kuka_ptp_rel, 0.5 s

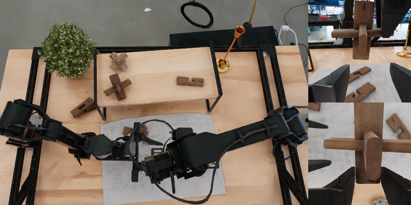R joints 17 123 122 -89 4 107, -101 -65 161, 10 -1 -100, -1 -100 1, 28. L joints -12 115 34 79 -11 1, -72 -3 123, -3 -100 -4, -100 3 -1, 45. Camera -201 26 926, 35 -2 -94, -2 -100 1

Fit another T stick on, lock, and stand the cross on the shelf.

R: PTP_REL {A1 -0.54, A2 -1.08, A3 -0.86, A4 -0.09, A5 1.25, A6 -6.00}
R: GRIP(0.0)
L: PTP_REL {A1 -0.84, A2 -10.62, A3 -4.55, A4 -10.09, A5 -0.39, A6 -0.23}
L: GRIP(46.2)
